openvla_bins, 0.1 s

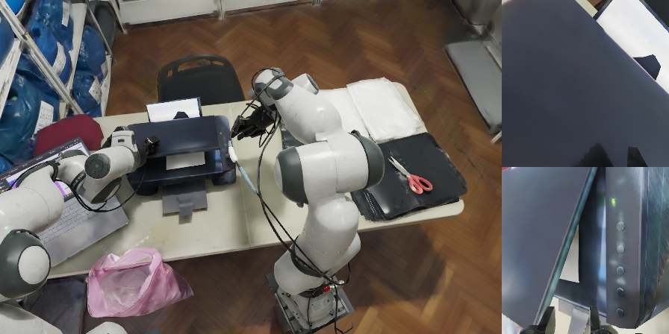R -52 -117 1252, -70 42 57, 70 25 67, 31. L -373 -54 1243, 11 -15 98, 66 -73 -19, 89. Camera 1281, 0 -50 -87

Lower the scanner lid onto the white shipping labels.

128 128 128 128 128 128 90 129 136 135 129 131 128 253
